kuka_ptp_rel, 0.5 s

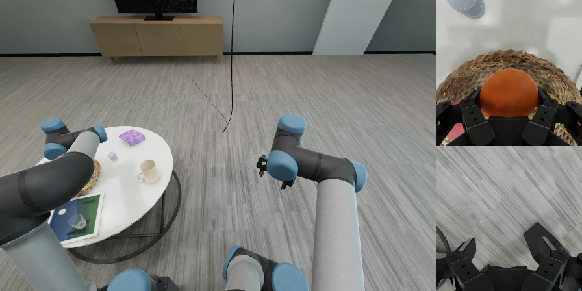R joints -204 -117 116 -88 -90 18, 323 -248 252, -1 -1 -100, -67 -74 1, 85. L joints -154 -60 83 -112 -90 86, 545 664 79, -1 -1 -100, -87 -50 1, 66. Camera -90 -20 881, 70 -2 -72, -3 -100 0

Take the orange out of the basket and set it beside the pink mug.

L: PTP_REL {A1 0.00, A2 -0.23, A3 -0.86, A4 1.09, A5 0.00, A6 0.00}
L: GRIP(26.6)
